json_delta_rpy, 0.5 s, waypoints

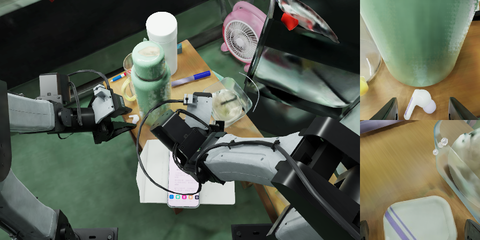R 274 -56 30, 70 -5 -71, -8 -100 -1, 81. L 299 110 23, 25 -82 -52, -96 -29 -1, 43. Camera -24 -24 718, 41 1 -91, -2 -100 -2

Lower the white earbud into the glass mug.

{"right": {"position": {"x": 2.1, "y": 0.8, "z": -8.0}, "rotation": {"roll": 0.3, "pitch": -0.2, "yaw": 1.2}, "grip": 0.83}, "left": {"position": {"x": 4.4, "y": -3.4, "z": -7.3}, "rotation": {"roll": -0.2, "pitch": 0.4, "yaw": 0.9}, "grip": 0.45}}
